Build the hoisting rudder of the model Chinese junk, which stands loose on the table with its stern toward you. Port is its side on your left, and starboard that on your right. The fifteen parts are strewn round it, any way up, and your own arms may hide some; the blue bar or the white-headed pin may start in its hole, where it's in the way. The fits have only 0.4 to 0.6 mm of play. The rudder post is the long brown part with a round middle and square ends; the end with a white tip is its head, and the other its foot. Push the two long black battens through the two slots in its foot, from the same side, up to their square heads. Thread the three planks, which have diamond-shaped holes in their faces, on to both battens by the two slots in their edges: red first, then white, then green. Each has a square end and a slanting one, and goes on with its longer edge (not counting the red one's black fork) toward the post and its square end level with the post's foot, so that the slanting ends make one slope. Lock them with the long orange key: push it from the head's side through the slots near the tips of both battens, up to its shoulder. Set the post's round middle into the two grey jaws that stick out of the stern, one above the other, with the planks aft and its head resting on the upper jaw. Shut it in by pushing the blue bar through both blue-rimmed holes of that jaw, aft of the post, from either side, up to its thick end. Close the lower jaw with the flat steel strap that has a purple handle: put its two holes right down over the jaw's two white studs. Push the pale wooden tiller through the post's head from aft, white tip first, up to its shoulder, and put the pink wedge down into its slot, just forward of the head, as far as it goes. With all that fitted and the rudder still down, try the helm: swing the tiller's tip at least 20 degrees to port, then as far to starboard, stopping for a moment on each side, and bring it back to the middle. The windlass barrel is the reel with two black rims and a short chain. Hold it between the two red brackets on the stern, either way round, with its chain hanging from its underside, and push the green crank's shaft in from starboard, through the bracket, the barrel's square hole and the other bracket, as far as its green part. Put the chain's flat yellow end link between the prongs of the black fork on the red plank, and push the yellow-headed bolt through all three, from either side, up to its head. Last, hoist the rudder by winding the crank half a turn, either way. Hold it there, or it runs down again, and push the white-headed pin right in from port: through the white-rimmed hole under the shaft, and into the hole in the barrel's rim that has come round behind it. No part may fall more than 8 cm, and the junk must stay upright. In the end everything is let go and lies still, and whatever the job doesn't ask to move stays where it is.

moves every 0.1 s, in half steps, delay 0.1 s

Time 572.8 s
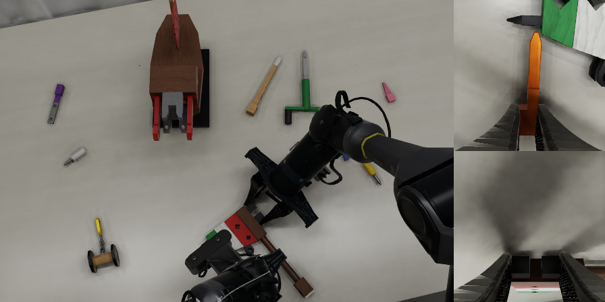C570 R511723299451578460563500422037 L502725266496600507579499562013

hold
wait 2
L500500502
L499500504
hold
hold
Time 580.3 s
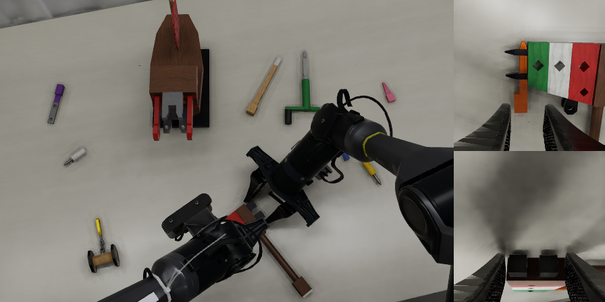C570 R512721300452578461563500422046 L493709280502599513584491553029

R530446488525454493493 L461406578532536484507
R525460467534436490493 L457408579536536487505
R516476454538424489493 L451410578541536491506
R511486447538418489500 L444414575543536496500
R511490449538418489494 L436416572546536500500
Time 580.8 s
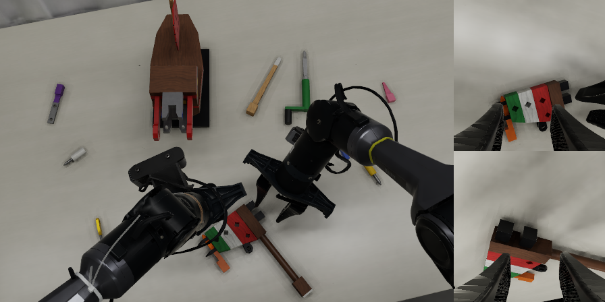C570 R516713295472589464589510455037 L484690296515593533593475528039

R512492457540418491495 L432416570548536504500
R508492467541418493494 L437426566547530508500
R506492471541418495500 L441436563545526510500
R501492476539416495500 L459462553535520509500
R499494480539416495500 L472484545527516508500
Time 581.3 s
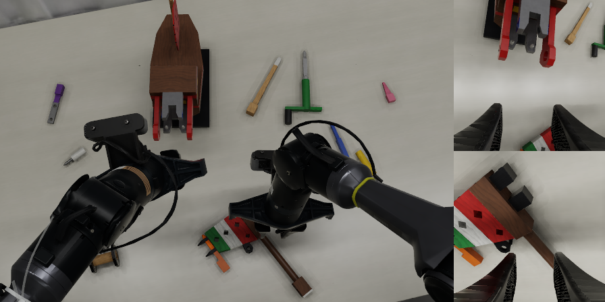C570 R516711286494598480598509515029 L471677310519582555597475502039

R496500485537422497500 L488494529516508504500
R496506487533430496500 L496496516510504501500
R495516493524448499500 L497498508
R496524497518462500500 L497500506
R498518502512478502500 L497500506
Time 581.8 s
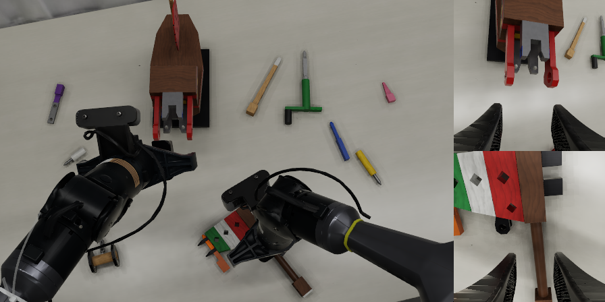C570 R516713282501600498582500557029 L470676313520579558597477498039

R498510502506488501500 L497500506
R500504502502494500500 L499498504
hold
hold
hold
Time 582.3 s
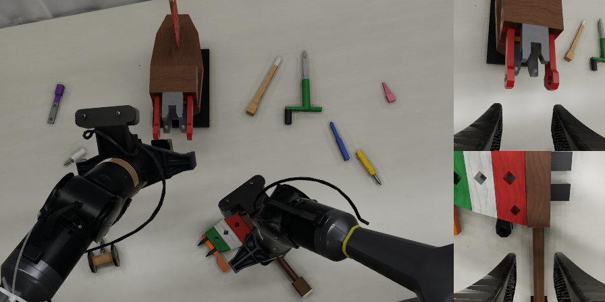C570 R516714282501600500580500560029 L470676313520578559597477497039

hold
hold
R502514502
R501526504
R501534504
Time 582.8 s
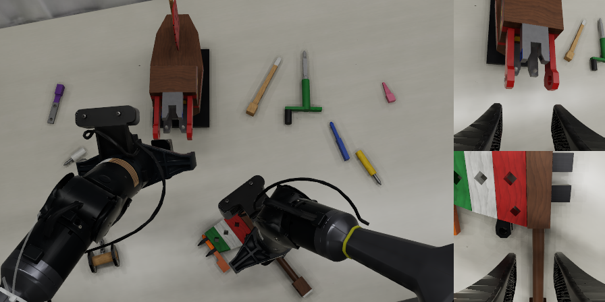C570 R515715282500600500579500561029 L470676313520578559597477497039

R503534504
R503528504
R501518504
R502518502
R502518502
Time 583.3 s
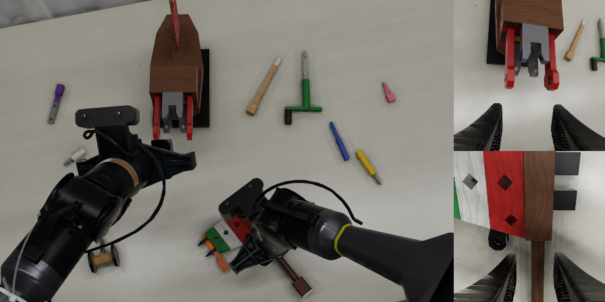C570 R515720282500600501579500562029 L470676313520578559597477497039

R504522501
R504522501
R502518500
R502512500
R502508500
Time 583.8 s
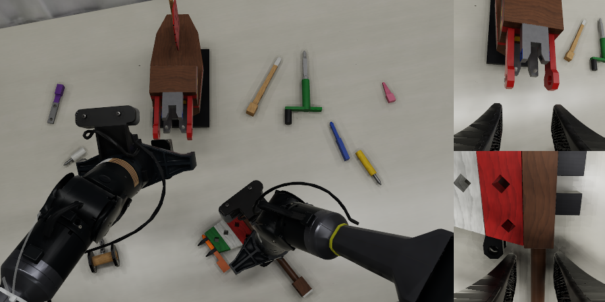C570 R515723282500600501579500562029 L470676313520578559597477497039

R502506500
R504504501
R504504501
R502504500
hold
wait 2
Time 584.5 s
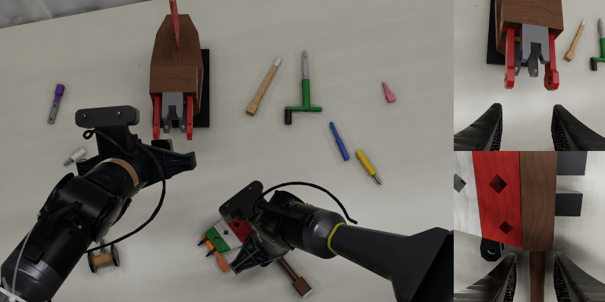C570 R516724282501600500579499561029 L470676313520578559597477497039

hold
R500500500502500500472
R500500500502500500472
R500500500500500500487
R500498500500498500490
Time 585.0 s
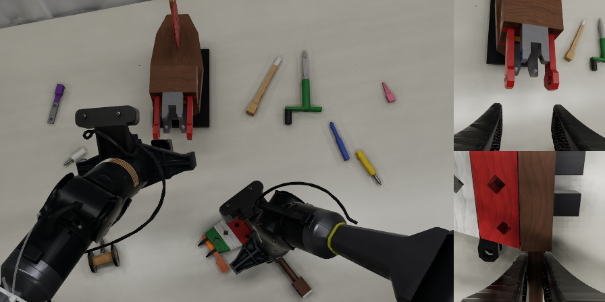C570 R516724283501600500579499561011 L470676313520578559597477497039

R500498500500498500490
R500498500500500500490
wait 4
R500488500 L498484498499494494500
R500478500 L495466493496486485500
R499462504503516506490 L492474483482470469500
R497448510506532513490 L493488477470454456500
R496440516508548519490 L498508471459446446500
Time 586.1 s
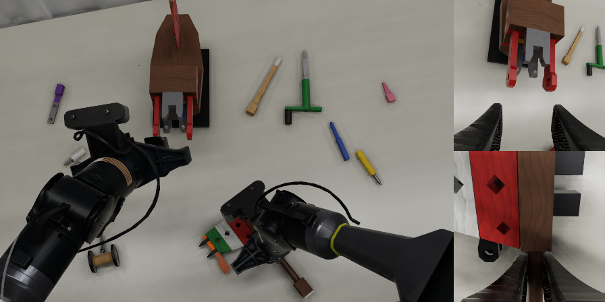C570 R516720283499600501582500557011 L468673311522579557594466511039

R498440518507558521490 L502518470455442444500
R498444518507560523490 L506518471455442444495
R496446516507562525490 L508520473455442444495
R496450518506562529490 L510520473455442446500
R491450523508562531490 L512524473453442445500
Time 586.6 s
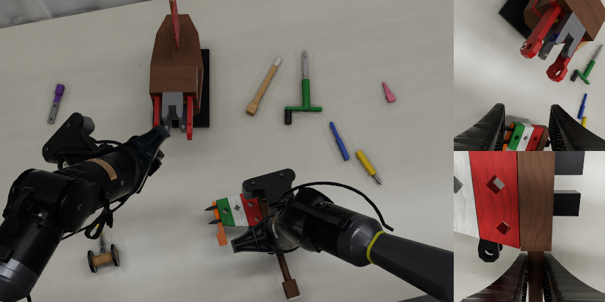C570 R517710286488599510598510518012 L468676306533584544557445561035

R488454529510560534490 L516524474451442447500
R487454535511558536490 L515522476449442447500
R486458543513556538490 L517520478449442447500
R487460549515554540490 L519520480449442447500
R486460559517552543490 L522516483447442446500
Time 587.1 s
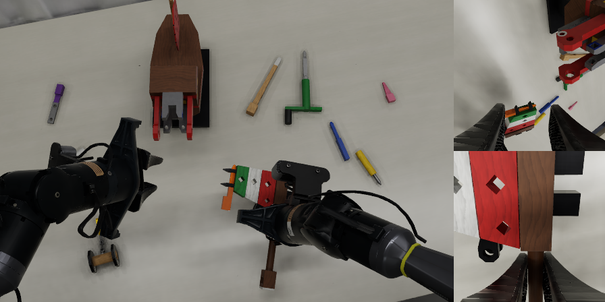C570 R517705292475594523593530479012 L471678302546581535507457590035

R485460565518550545490 L522512487447444446500
R483458570520546549490 L523506491447444445500
R482456572521542551490 L523504493447444445500
R478452572523538555490 L527500497447446443500
R476450572523534557490 L528500502445446442500
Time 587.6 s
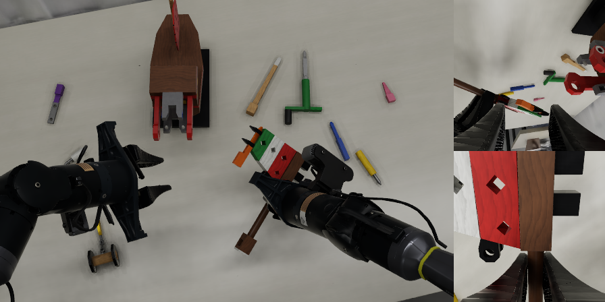C570 R516702303462583541573555458012 L474678302559574533463489592035

R473446569522530559490 L527500508449452447500
R471446565522528561490 L529502510452456451500
R466448560520526563490 L531508512463466461500
R462448558522522563490 L533514512472474470500
R455444552522520559490 L523514511482486482500
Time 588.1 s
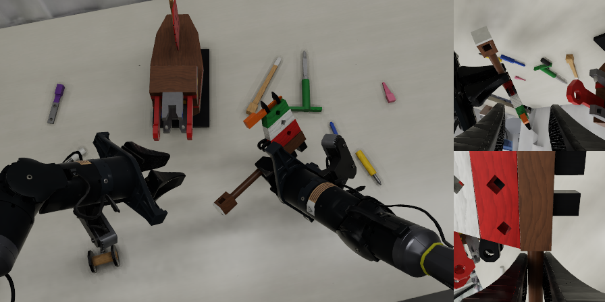C570 R511696314444558559538581455012 L479678304570564533440526576035

R449440548523518555490 L513510506489492489500
R451444538521514543490 L508506501493496493500
R452450530518512535490 L508506497493498495500
R465456524515508522490 L508506497495498495500
R477460519512504516490 L508506497495500495500
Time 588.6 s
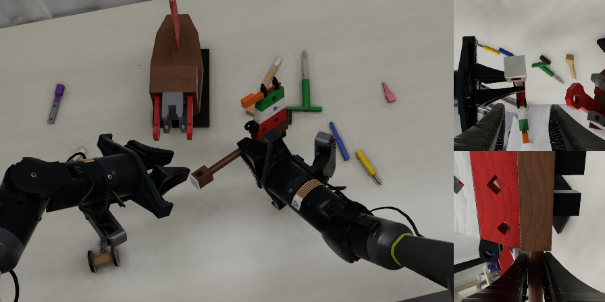C570 R503691319439539569512591460012 L480679305570562534438530573035

R486466514511502510490 L506504499494500497500
R490468513509502509490 L504504499
R490470513509502507490 L504500499
R490470513509502507490 L502498498
R493474509507502507490
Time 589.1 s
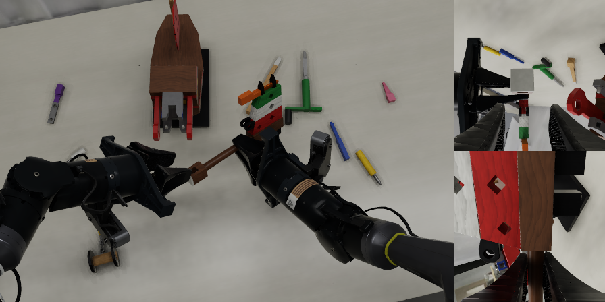C570 R502690320439536570510592462012 L480680305571563533438532572035

R495484505505500505490
R498492502
R500496502
hold
hold
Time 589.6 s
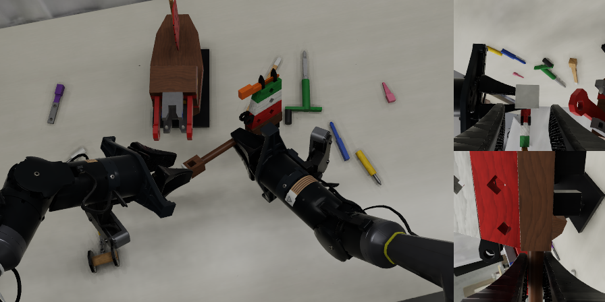C570 R502688321438533571508593464012 L481679305571562533439532572035

hold
hold
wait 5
L506508499502498500500
L512516500
L516520502
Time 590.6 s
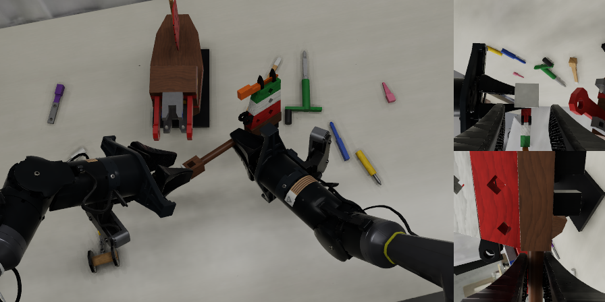C570 R502688321438533571508593464012 L481680305571562533439532572035

L516520504
L515518506
L513516506
L513516506
L513516508
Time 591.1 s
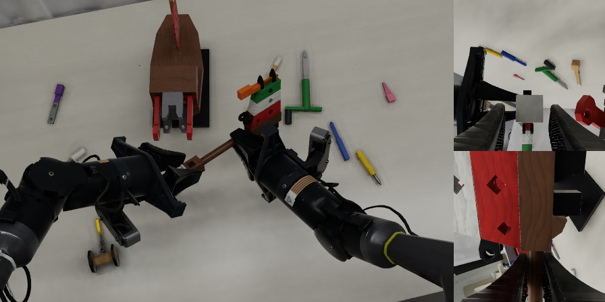C570 R502688321438533571508593464012 L484683306571563533439531573035

L511512506
L505508505
L501504504
L502502502
hold
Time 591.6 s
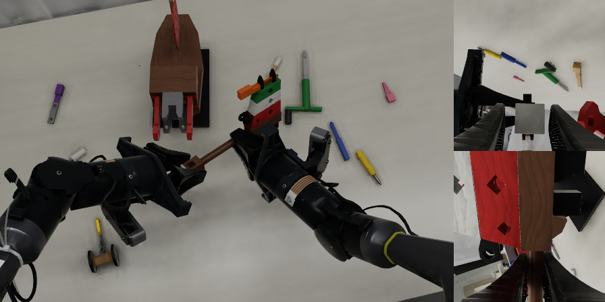C570 R502688321438533571508593464012 L486684306571563533439531573035

hold
hold
hold
hold
hold
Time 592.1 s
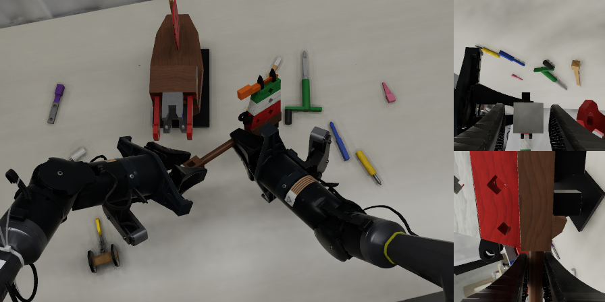C570 R502688321438533571508593464012 L486684307570562534438531572035

hold
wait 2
L500502500502498500500
L498502498
hold
hold
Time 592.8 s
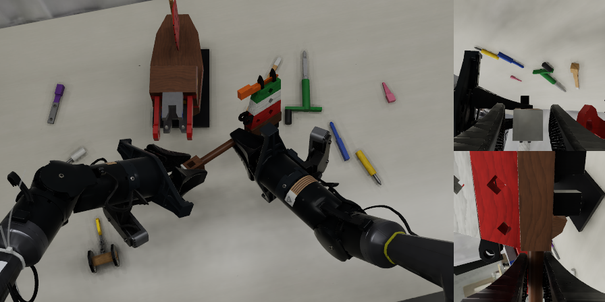C570 R502688321438533571508593464012 L486685306570563534437531572035

L500494500
L500494500
L500496500
hold
hold
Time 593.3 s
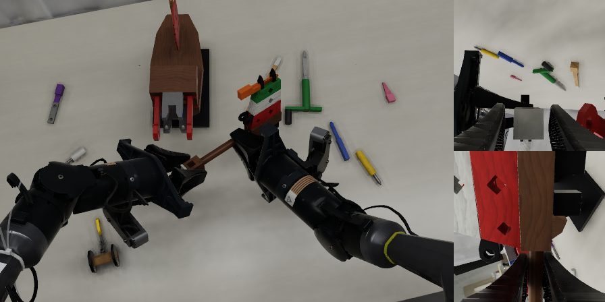C570 R502688321438533571508593464012 L486685306570562535437531572035

hold
L500500500500500500474
L500500500500500500474
L500500500500500500488
L500500500500500500490
L500500500500500500490
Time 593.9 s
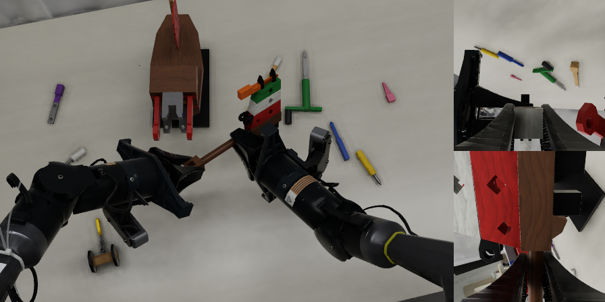C570 R502688321438533571508593464012 L486685306570562535437531572020

L500500500500500500490
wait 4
R500500500500500500514
R500500500500500500508
hold
R500504498
R500504498
hold
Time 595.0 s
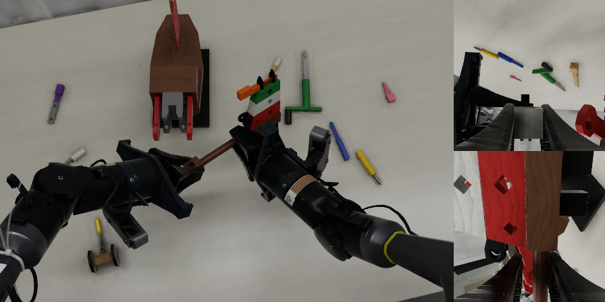C570 R502687321438533571508593464020 L486685306570562535437531571020

hold
R505500491
R511498481
R522494469
R532490460498498498500
R527482437514492488509
R519480418529486476509
R507486414545484462510
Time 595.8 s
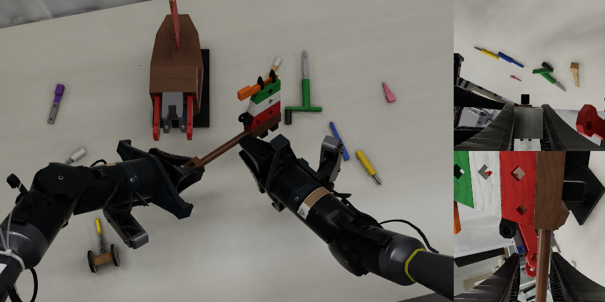C570 R505683312436530570514595472027 L486685306570562535437531571020

R504486426554484457507
R504490440559488453510
R505492446561490452507
R510496455561494448500
R513498461560496445500
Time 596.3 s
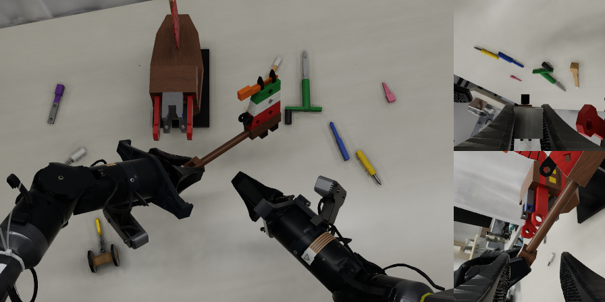C570 R504679298435520573544588516039 L486685306570562535437531571020

R514502474553498449500
R513506481549500452500
R506510497535502462500
R499518510524502469500
R499520510511502481500
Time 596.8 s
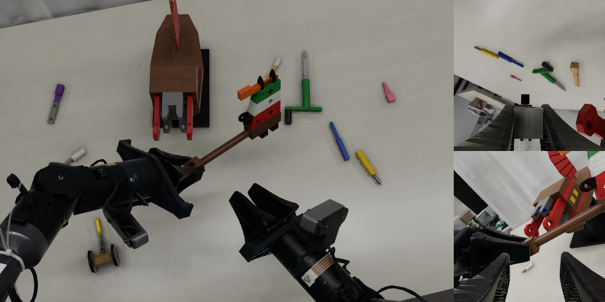C570 R504678295437513577565562543039 L486685306570562535437531572020

R499514506503502490500
R502510502
R502510502
R502512502
R502510502
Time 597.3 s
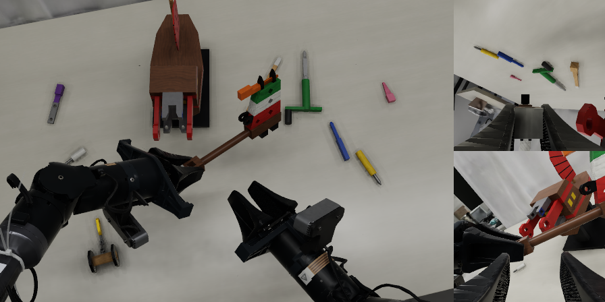C570 R504678295438513577567559544040 L486685306570562535437531572020

R502508502
R502506500
R502504500
hold
hold
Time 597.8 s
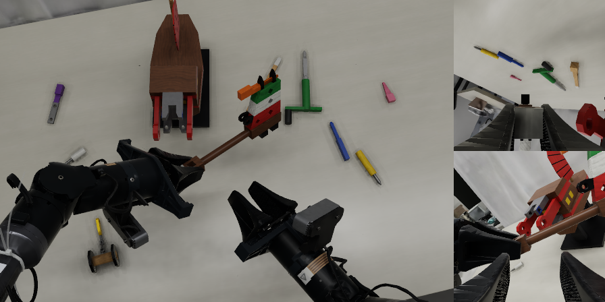C570 R504679295438514578568559543040 L486685306570562535437531572020

hold
hold
L499482510510504501490
L500464518520508505490
L500450532535516513490
L498442542546522520490
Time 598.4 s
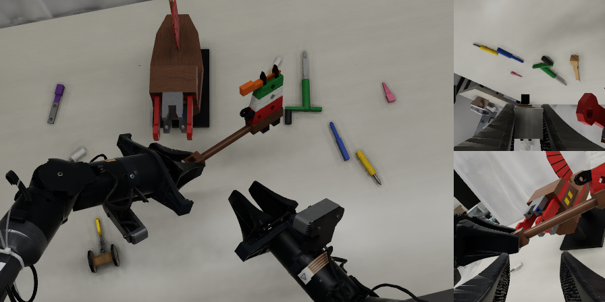C570 R504679296439514578568559543040 L486681309570561537439523576020

L500438546551526525490
L502440547553528529490
L504446543550528531490
L509452540548528533490
L513458536546528532490
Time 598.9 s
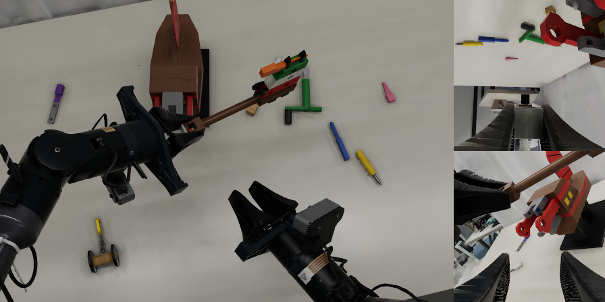C570 R504679296439514578568559543040 L486669319567560544456484588020

L516458534546530534490
L520460531544530534490
L523462527544532536490
L525466524542532536490
L525468522542532536490
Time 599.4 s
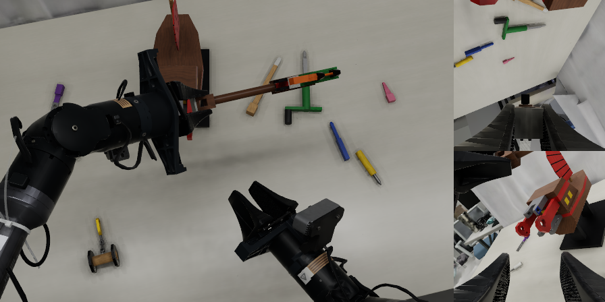C570 R504679296439514578568559543040 L490662325564562547485450586020

L526472520539532538490
L526476518539530540490
L524482515539530540490
L524484513537530541490
L523490511537532543490
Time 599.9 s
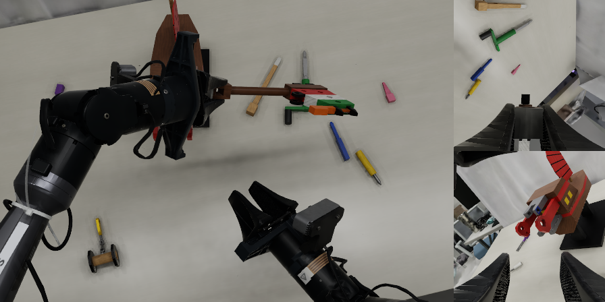C570 R504679296439514578568559543040 L496658328558567547522432570020

L523494509535532543490
L520502505532532545490
L518506504530530546490
L512514500528530548490
L508518499526530548490
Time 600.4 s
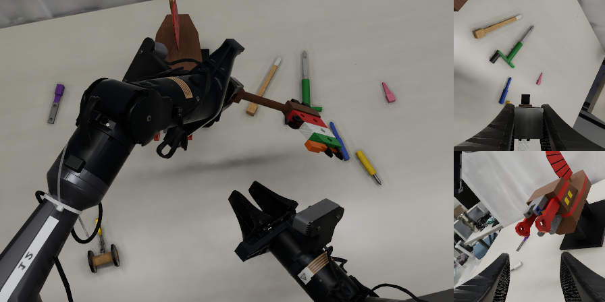C570 R504679296439514578568559543040 L499661328546575547559435547020

L505524495524530550490
L501528492524530550490
L496534485521530551490
L490540483519528553490
L477550477515528556490
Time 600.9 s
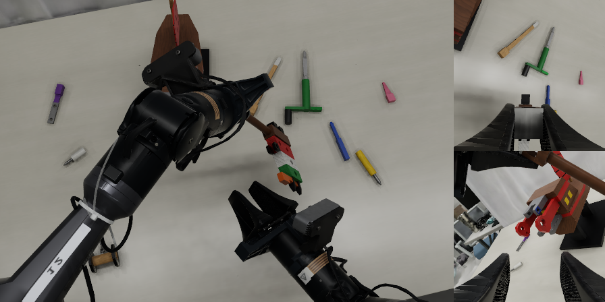C570 R504679296439514578568559543040 L499668324528583548587457524020

L467556471513528556490
L441558474511528556490
L421552475511530556490
L407532488511524542490
L403514501510518530490
